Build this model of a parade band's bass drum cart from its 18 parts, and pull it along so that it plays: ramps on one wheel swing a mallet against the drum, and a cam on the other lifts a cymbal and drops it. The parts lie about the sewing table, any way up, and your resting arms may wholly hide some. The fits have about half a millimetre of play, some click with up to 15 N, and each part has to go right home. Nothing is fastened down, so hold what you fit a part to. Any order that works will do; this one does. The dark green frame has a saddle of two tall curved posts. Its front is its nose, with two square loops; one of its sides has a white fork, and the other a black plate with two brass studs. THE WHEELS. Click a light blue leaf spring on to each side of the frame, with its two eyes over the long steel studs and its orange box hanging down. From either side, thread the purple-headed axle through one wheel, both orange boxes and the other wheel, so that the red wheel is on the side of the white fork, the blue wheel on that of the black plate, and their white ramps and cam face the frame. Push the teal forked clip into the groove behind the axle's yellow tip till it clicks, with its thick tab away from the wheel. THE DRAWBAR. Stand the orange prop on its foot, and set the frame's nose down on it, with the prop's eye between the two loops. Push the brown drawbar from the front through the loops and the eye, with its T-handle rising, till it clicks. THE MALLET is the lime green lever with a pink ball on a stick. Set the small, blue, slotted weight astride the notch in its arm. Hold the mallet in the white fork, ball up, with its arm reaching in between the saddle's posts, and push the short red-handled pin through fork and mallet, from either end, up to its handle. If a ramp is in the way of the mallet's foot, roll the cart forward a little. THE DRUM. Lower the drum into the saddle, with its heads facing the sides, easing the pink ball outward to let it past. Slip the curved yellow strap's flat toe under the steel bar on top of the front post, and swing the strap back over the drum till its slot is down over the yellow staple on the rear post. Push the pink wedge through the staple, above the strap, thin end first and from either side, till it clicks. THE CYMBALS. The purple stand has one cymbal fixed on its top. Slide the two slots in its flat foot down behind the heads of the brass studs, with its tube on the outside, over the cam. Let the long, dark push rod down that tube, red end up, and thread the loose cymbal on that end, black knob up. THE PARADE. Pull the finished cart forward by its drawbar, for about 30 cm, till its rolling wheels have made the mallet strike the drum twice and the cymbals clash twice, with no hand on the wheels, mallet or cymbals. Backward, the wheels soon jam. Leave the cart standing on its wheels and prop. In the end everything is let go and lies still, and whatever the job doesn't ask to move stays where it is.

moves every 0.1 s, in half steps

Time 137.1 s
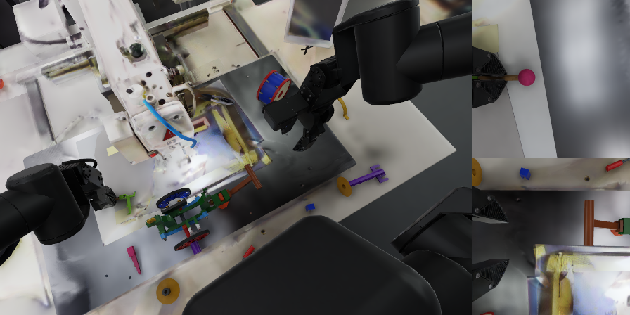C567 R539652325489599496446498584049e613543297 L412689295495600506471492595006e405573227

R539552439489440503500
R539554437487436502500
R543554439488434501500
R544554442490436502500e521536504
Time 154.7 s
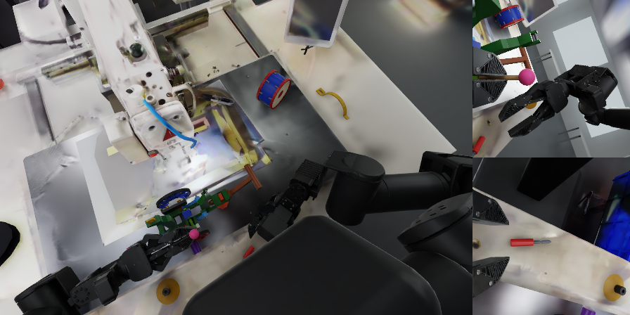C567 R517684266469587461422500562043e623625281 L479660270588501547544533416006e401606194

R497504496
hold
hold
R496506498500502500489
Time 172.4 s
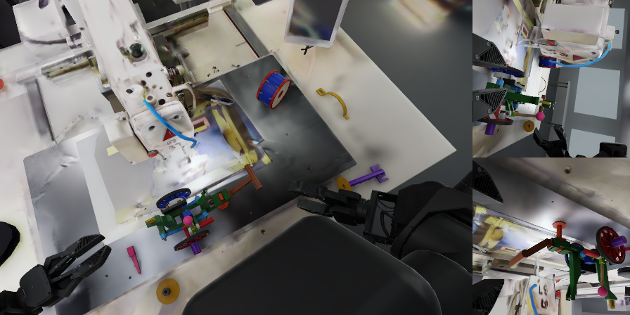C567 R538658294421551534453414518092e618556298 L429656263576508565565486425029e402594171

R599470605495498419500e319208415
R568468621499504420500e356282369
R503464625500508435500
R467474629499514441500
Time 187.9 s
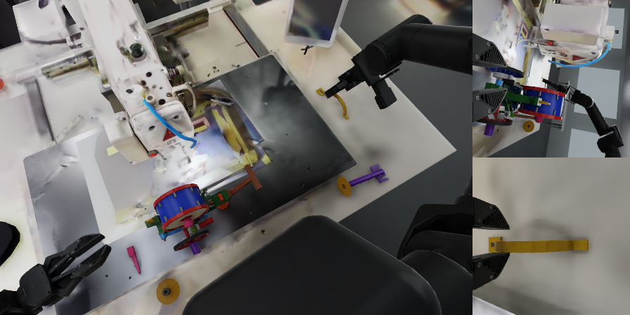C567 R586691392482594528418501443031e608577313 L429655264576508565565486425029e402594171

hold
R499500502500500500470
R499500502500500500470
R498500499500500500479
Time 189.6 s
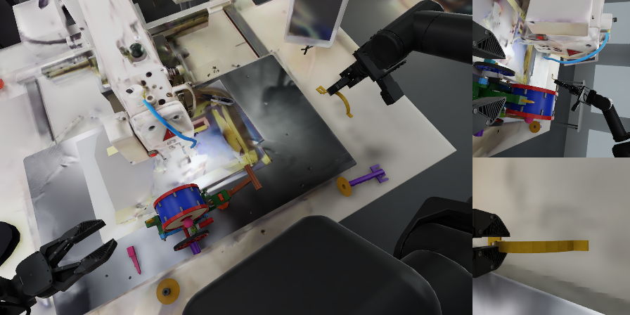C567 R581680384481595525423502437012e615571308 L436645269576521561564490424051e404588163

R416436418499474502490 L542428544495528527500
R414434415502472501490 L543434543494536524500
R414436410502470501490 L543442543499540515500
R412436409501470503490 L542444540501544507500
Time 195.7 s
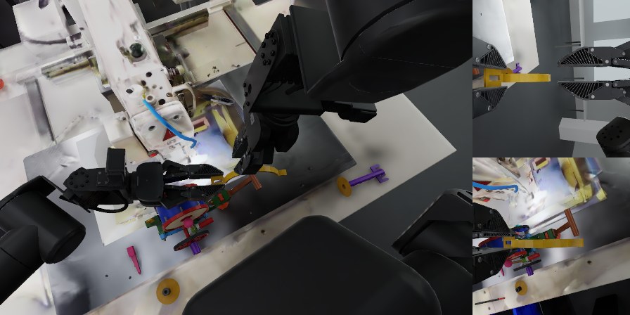C567 R505610291473596496512500401022e591523292 L497629290597520512512499401024e400595207

R501492503
hold
hold
L487500486500498504490
L473498475503498508490
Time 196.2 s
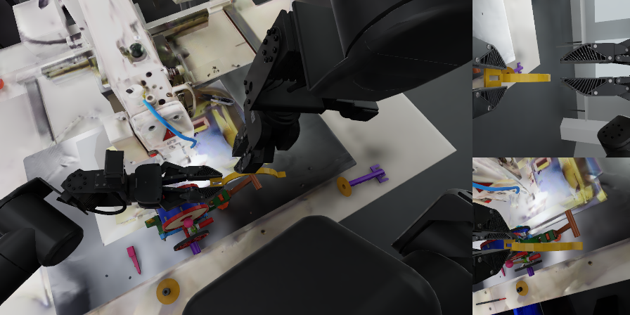C567 R505609292473596497512500401022e591523291 L495628289597522512512500401024e399593204

L443496450506496514490
L424496429508494520490
R493514501499496506540 L409494419509490522490
R487528500496490512540 L407492414508492524490
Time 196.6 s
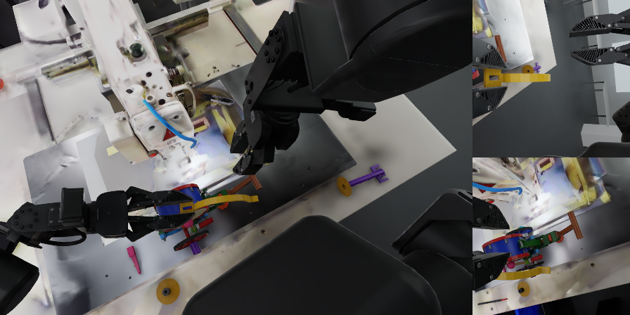C567 R504610292470595496514501401041e593526293 L480628274592534517515507401024e399588182

R477562497493480521540 L406494413509492525490
R468586492490474528540 L406492417510490523490
R467604485486470531531 L409490419510490523490
R463606485485468533519 L414490424510492523490
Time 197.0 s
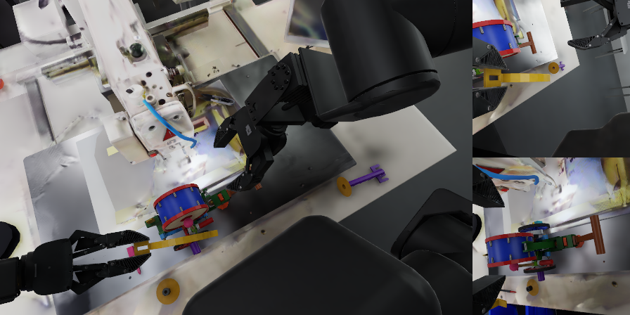C567 R497623293454588488530503405085e600540303 L463627258585547523518515403024e406584159

R469602482485472528508 L436492444508494515490
R473596479486478522500 L456496464506494510490e529474457
R482568482489486512500 L478498482502496505490e514476482
R491544486493494505500 L490504493
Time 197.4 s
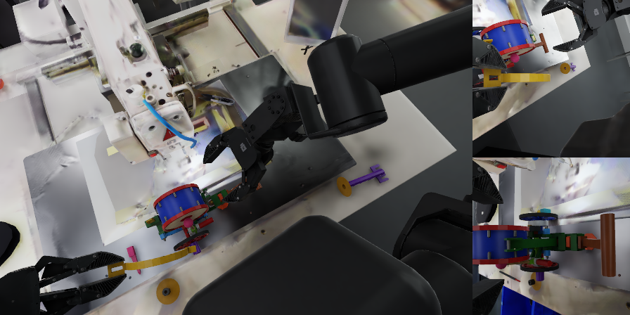C567 R490641291442577473546503411092e602557311 L453626249580553528520521404024e412580148

R494518495
R499508497
hold
hold
L481494493500496504490
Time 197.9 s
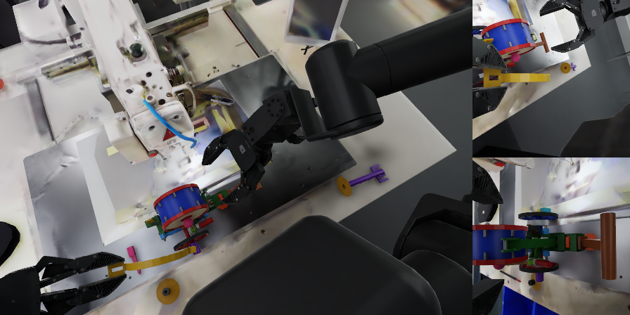C567 R490642291442576472546503411092e602558312 L453626249579554528520520404024e414579147

L463490485501490512490
L428480469501480523490
L401472456500474531490
L384462446499468536490
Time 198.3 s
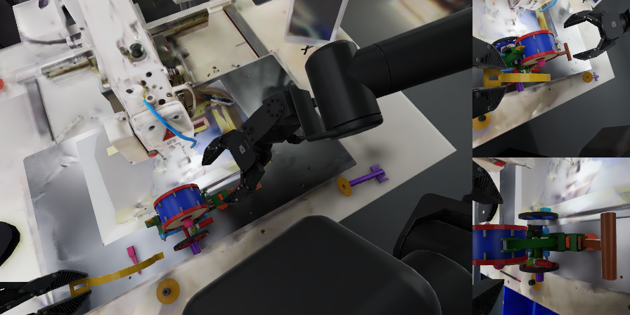C567 R490642290442576472546503411092e602558312 L440623243568564537529523407024e421577138

L381456443499466540490
L386444436497464541490e584462447
L396434432494466542490e580458458
L407424427486468545490
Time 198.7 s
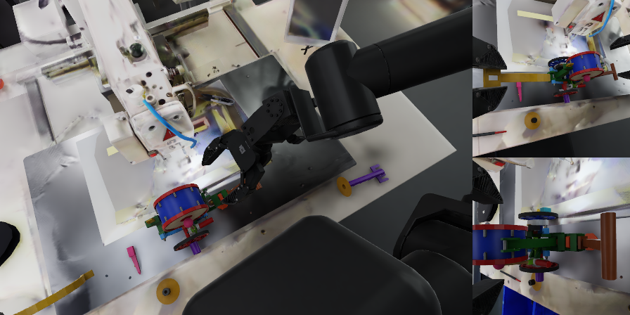C567 R490643290442576472546503411092e602558312 L415610228532582547544531416024e439570127

L419414431480470546490
L450404449473484547490
L475400467464496547490
L518420509458516537490e474404545
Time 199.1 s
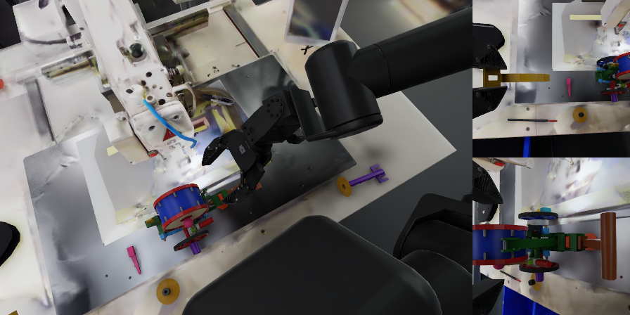C567 R490643290442576472546503411092e602558312 L406592219500595530542527413024e443559128

L551442540453530525490e453384573
L584484564454542506490
L602508578460548490490
L612526576468544479490e445420611
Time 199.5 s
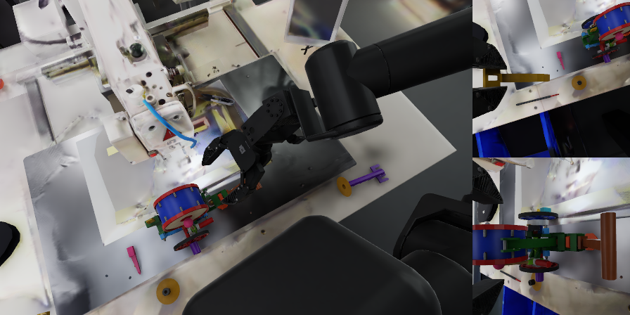C567 R490643290442576472546503411092e602558312 L424588231503600501515501401024e431541146

L616532572475538474490e471422609
L613532568483526471490
L615532569491516470490
L610532575498502474490
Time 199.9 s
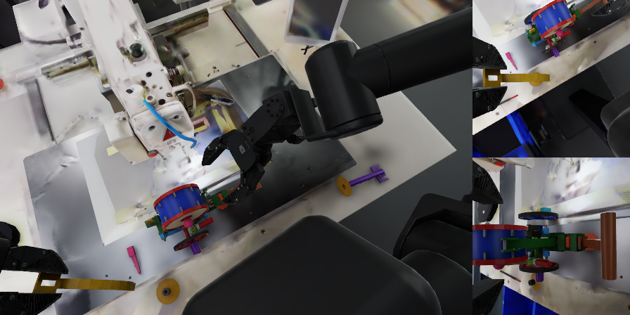C567 R490643290442576472546503411092e602558312 L448594246524597492498492400024e427528165

L603532580503490477490
L585540587506474485490
L569548592509462491490
L539558586509454500490e522470561
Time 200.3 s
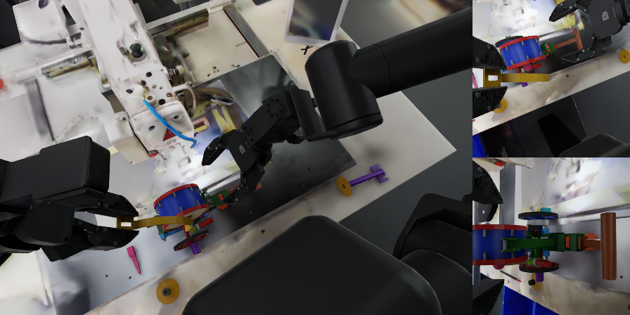C567 R490643290442576472546503411092e602558312 L464601264535594503516498401024e431520179

L515562575509448505490e520476558
L505564555507458504490
L502562535503470504490
L505548516500486500490
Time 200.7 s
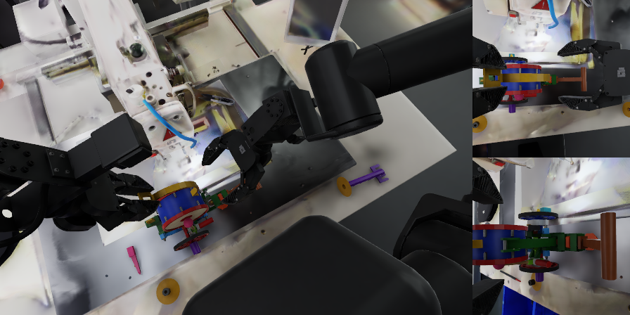C567 R490643290442576472546503411092e602558312 L466613277529594520546504411024e434516189

L507534504
L504516502
L502506501
hold
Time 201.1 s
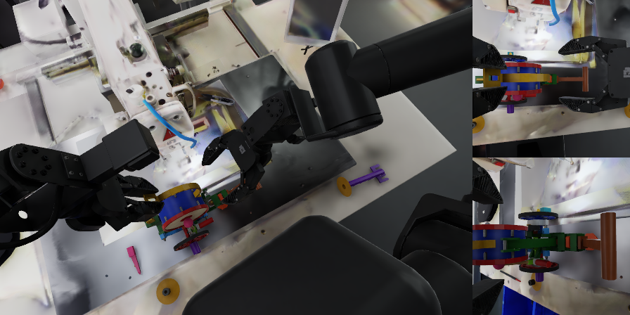C567 R490643290442576472546503411092e602558312 L467617277529594519547504412024e434517192

hold
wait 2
R495508497500500500488
R491516495500500500488
R484530492501500498491
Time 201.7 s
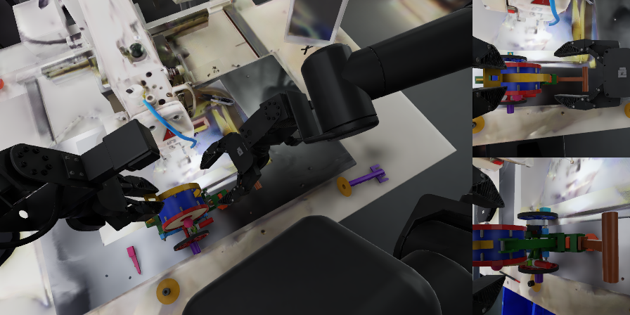C567 R488645290442576472546503411083e599558313 L467617278529594519547504412024e434517192

R477540488
R477542484
R477542484
R480536487
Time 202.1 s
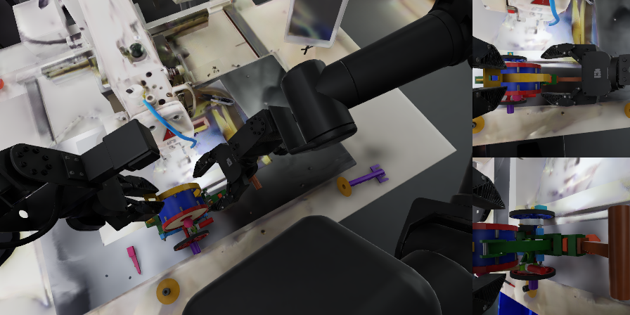C567 R483652288442577473546503411081e592560316 L467617278529594519547504412024e434517192

R481532488
R487522491
R490514493
R495506497
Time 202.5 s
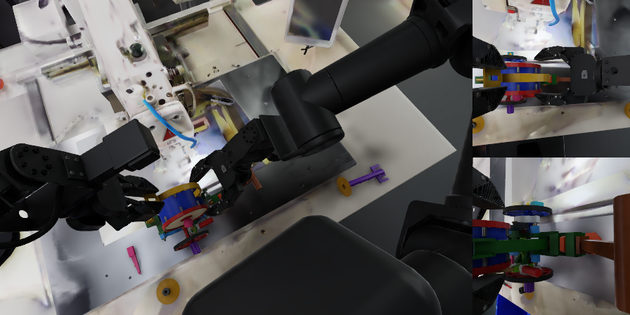C567 R481657286443577472546503411081e587562318 L467617278529594519547504412024e434517192

hold
R500498500500500500460
R500498500500500500460
R500498500500500500460
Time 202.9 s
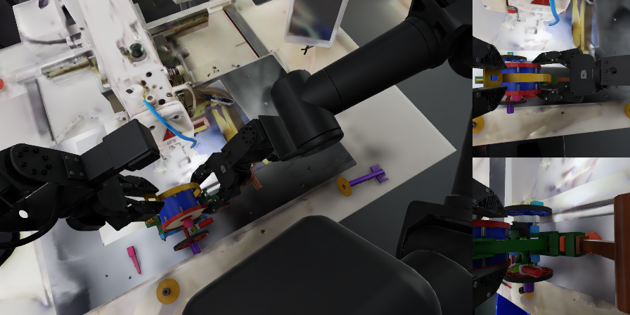C567 R481657286443577472546503411062e587562318 L467617278529594519547504412024e434517192

R500498500500500500460
R500498500500500500460
R500498500500500500460
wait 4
L503502499498500499490
L504504500496500498490
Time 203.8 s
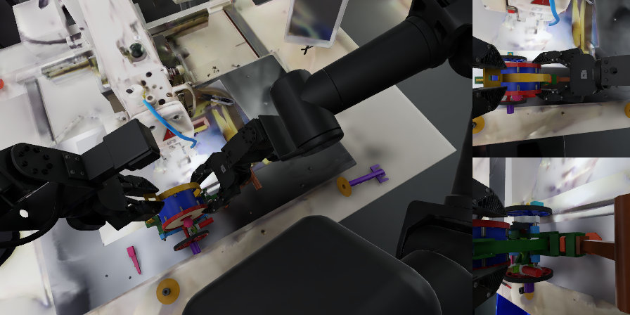C567 R481657286443577472546503411062e587562318 L467617278529594519547503412024e434517193

L504506500
L504506500
L506506501
L506508501
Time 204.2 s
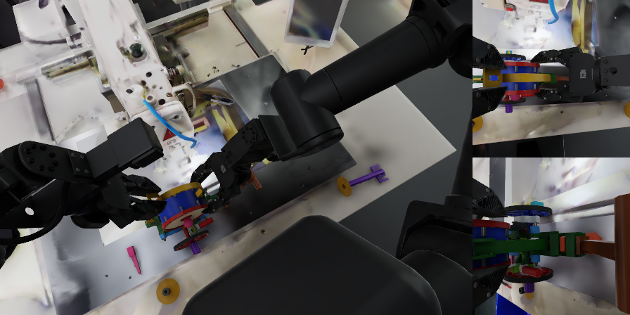C567 R481657286443577472546503411062e587562318 L468618278529594518547502412024e434516195

L506510501
L506510501
L507510499
L507510499
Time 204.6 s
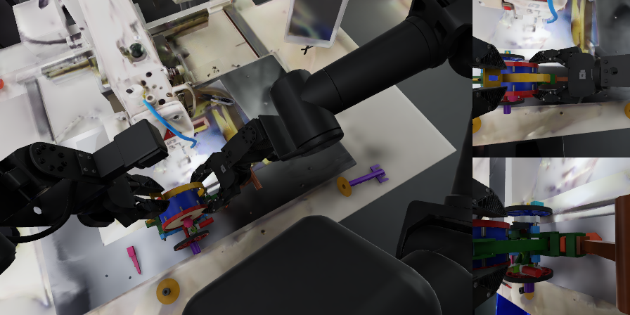C567 R481657286443577472546503411062e587562318 L468620279529594518547503412024e434516196

L504506500
L504502500
L504500497
L504500497
L504500497
L504500497
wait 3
L499494497
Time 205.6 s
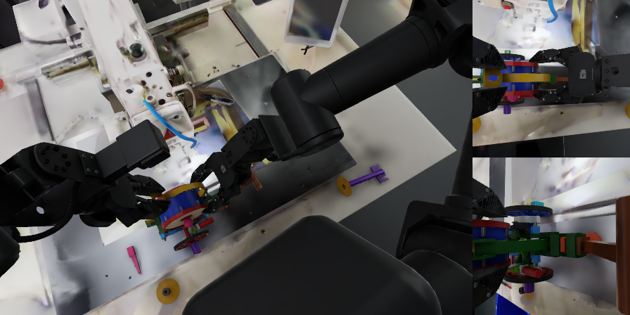C567 R481657286443577472546503411062e587562318 L469621279529594518547502412024e434516197

L496488495
L491482495501500498490
L486482497
L488488498
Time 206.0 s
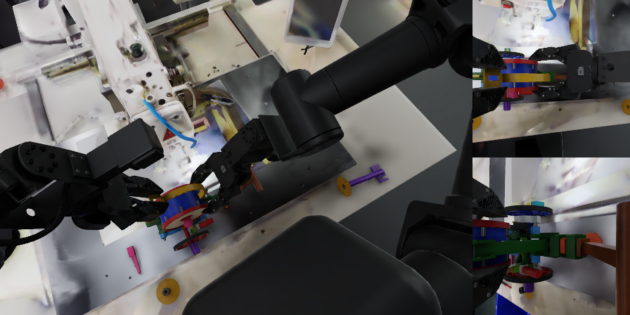C567 R481657286443577472546503411062e587562318 L469618277531593517546501411024e434517194

L490494502
L493498501
L493500501
L493500501
L495500502
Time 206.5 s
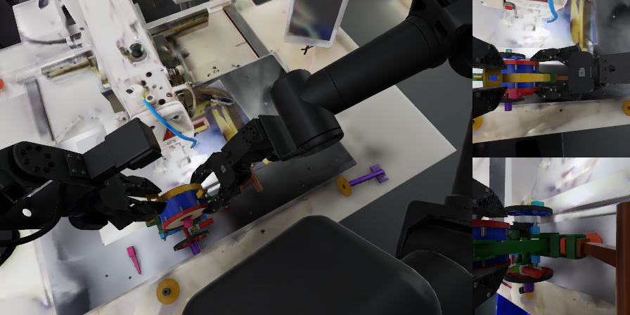C567 R481657286443577472546503411062e587562318 L468617278530594518546502411024e433517193

hold
hold
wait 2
L500502500500502500490
L499502502500504500490
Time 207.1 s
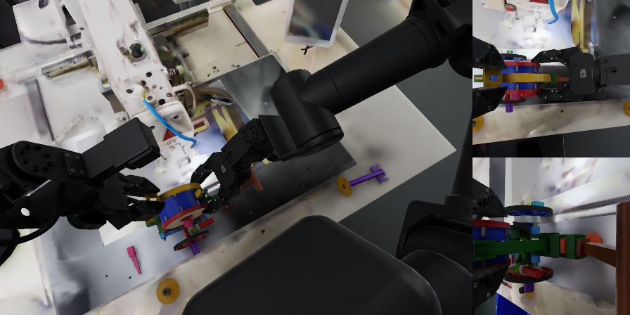C567 R481656286443577472546503411062e587562318 L467617278530594518546502411024e433517194

L504504502
L504506502
L505508503
L506508501
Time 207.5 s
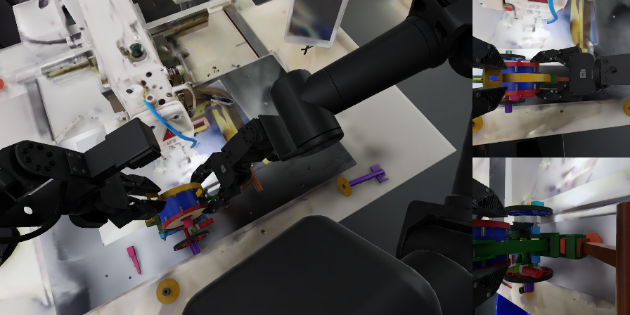C567 R481656286443577472546503411062e587562318 L467618278530594518546502411024e433517195

L508510502
L508510502
L509512500
L509510500
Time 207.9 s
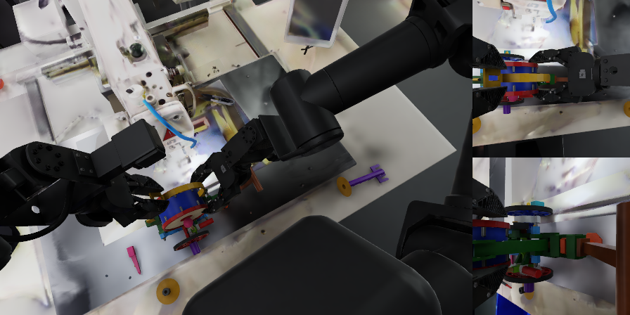C567 R481656286443577472546503411062e587562318 L468620279530594518546502411024e433517196

L507506499
L506504501
L506502501
L507500499
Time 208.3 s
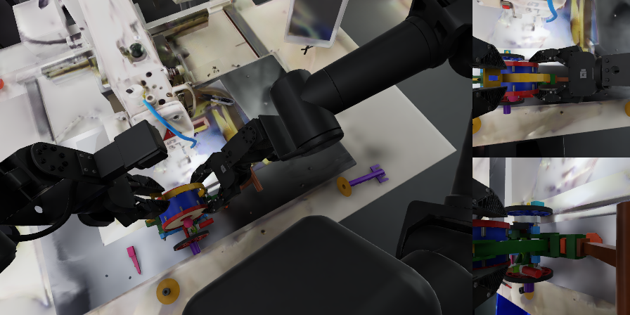C567 R481656286443577472546503411062e587562318 L468621279530594518546502411024e433517197

L505500498
L505500498
L504500500
L504500500
L504500500
L504500500
L504500500
L504500500
L504500500
L503500499
hold
L499494497
L497488494
L492482494
L485484494
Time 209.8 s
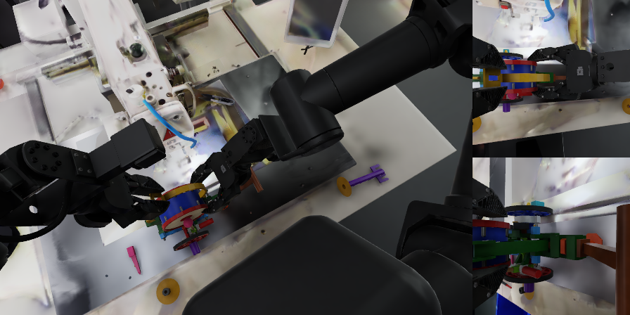C567 R481656286443577472546503411062e587562318 L469618278531593517544502410024e433517195

L488490496
L491496500
L493500501
L493500501
L494500499
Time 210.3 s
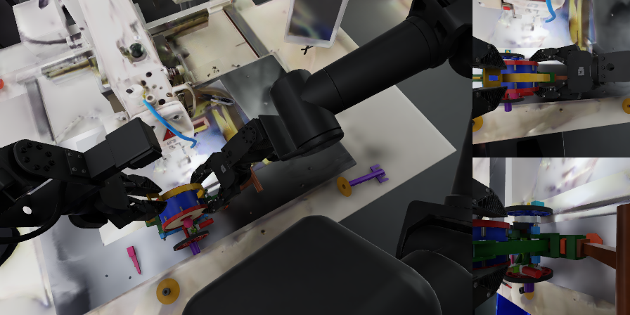C567 R481656286443577472546503411062e587562318 L468617278531594517545502411024e433517194

L496500500
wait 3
L498502499
L498502499501500498490
L502504501
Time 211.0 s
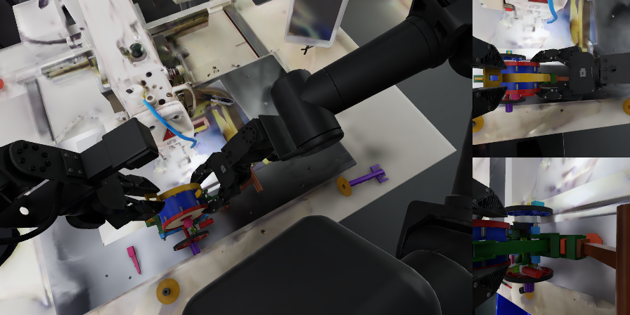C567 R481656286443577472546503411062e587562318 L467617278531594518545502411024e433517193

L504506500
L506508501
L508510502
L508510502
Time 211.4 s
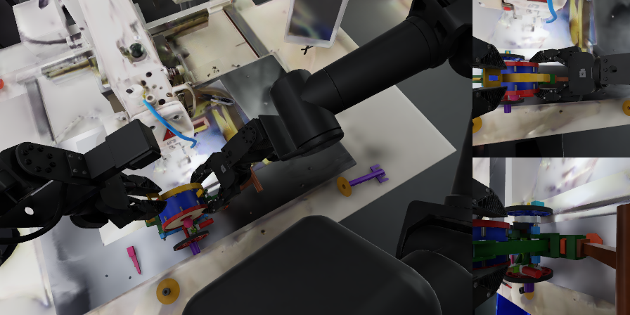C567 R481656286443577472546503411062e587562318 L468619278531593518545502411024e432517195

L508510502
L508510502
L508510502
L506506501
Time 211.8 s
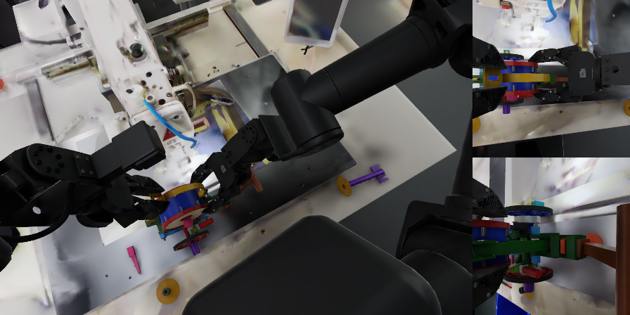C567 R481656286443577472546503411062e587562318 L468621279531593518545502411024e433517196

L507502499
L504500500
L504500500
L504500500
L504500500
L504500500
L504500500
L504500500
L504500500
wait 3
L499494497
L496488495
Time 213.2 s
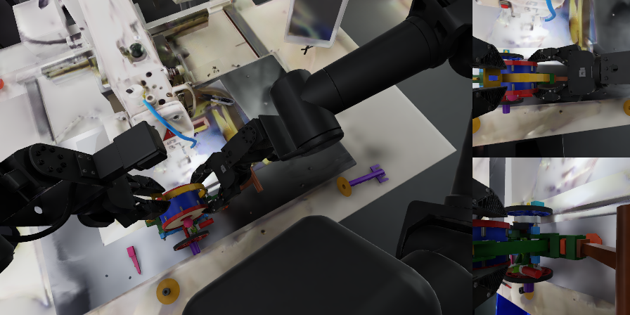C567 R481657286443577472546503411062e587562318 L469620279531593518545502411024e433517196

L492482494499502497490
L485482494
L488490498
L488496501
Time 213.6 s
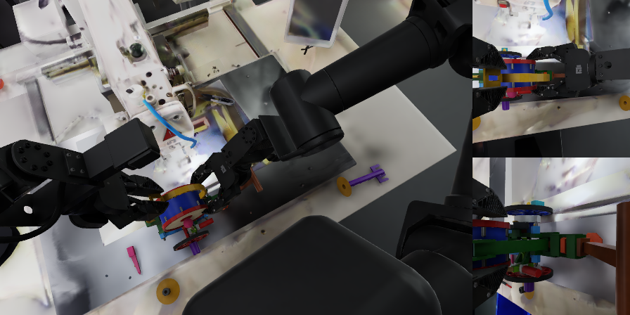C567 R481656286443577472546503411062e587562318 L469617278533593517543501410024e432518194

L488500501
L491500500
L491500500
L490500502
L493500501
hold
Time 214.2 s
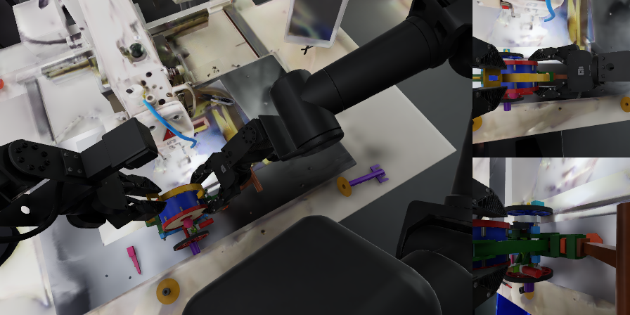C567 R481656286443577472546503411062e587562318 L468617278532593517544501410024e432518194

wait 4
L500502500502498501490
hold
L503504499
L504508502
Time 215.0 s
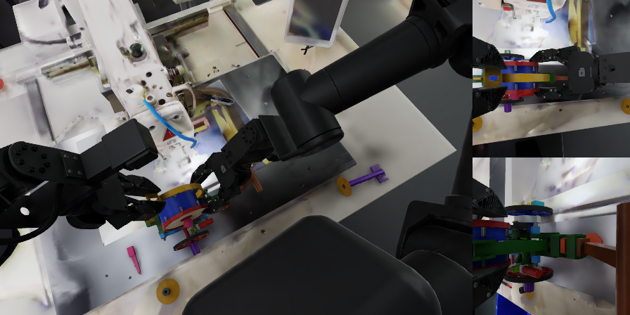C567 R481656286443577472546503411062e587562318 L467618278532593518545502411024e432518194

L505510503
L508510502
L510510503
L510512503
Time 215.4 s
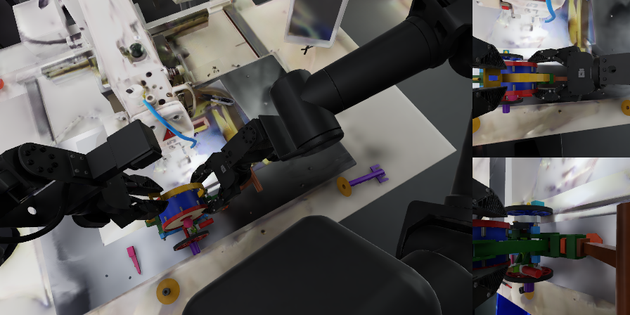C567 R481656286443577472546503411062e587562318 L468619279532593518545502411024e432518195

L508512502
L506508501
L506502501
L506500501
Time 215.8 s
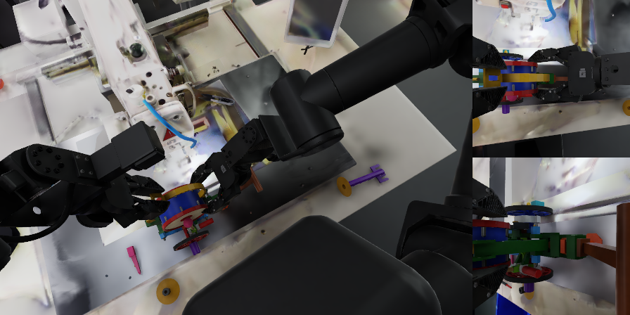C567 R481656286443577472546503411062e587562318 L468621279531593518545502411024e432518196

L506500501
L506500501
L504500500
L504500500
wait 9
L502500496
L501500494
L503500495
L502500496
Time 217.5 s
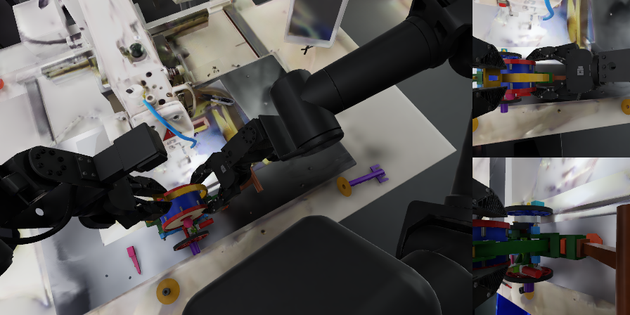C567 R481656286443577472546503411062e587562318 L469621278532593518545502411024e432518196

L496500498
L496500498
L496500498
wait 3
L499502502500502500490
hold
L501504503501502498490
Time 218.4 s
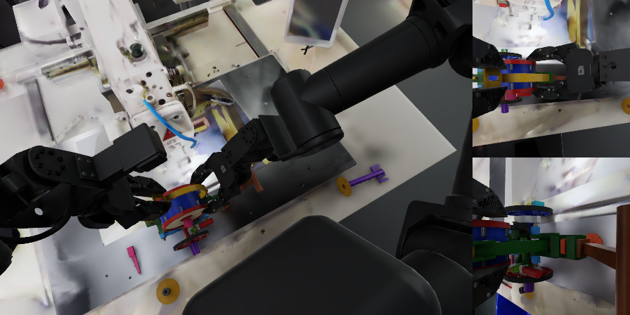C567 R481656286443577472546503411062e587562318 L469621278532593518544502410024e432518196

L499506502503500495490
L498510499503500495490
L498510499503500495490
L500510500503500495490
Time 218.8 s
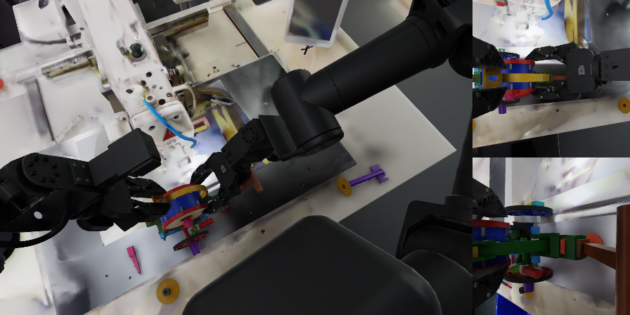C567 R481656286443577472546503411062e587562318 L469622278535592520544503410024e429520195

L498510499502500492490
L497510501502500492490
L498508499503500495490
L498508499503500495490
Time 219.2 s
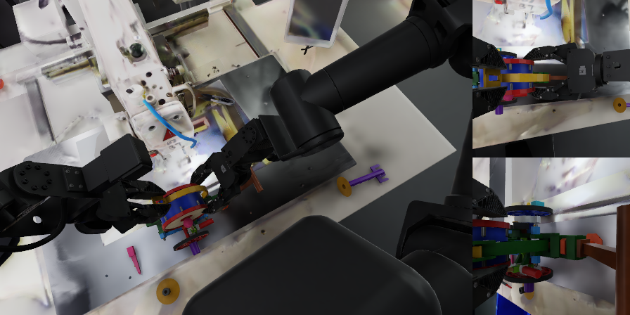C567 R481656286443577472546503411062e587562318 L468624278539590521544502410024e425523194

L496506498503500495490
L496506498504500493490
L495508497505500491490
L495510497505500491490
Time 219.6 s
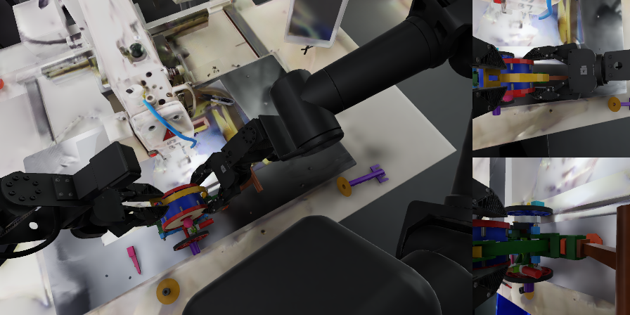C567 R481656286443577472546503411062e587562318 L467625278544587524544503410024e420527191

L492514498505500487490
L490518497507500483490
L486524493510498476490
L482526491513500471490
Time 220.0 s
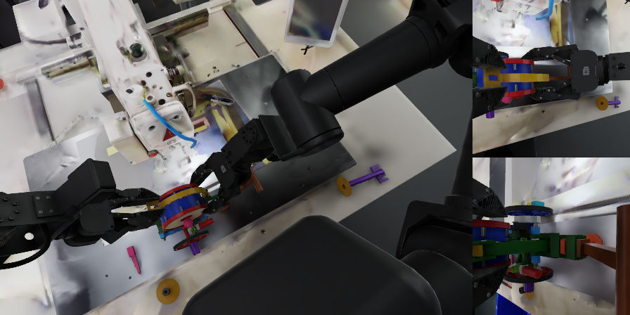C567 R481656286443577472546503411062e587562318 L465628277555579529543503410024e412538185

L480534490513500466490
L482536491514498464490
L489524494509496478490e472582463
L491522495507498481490e482574470
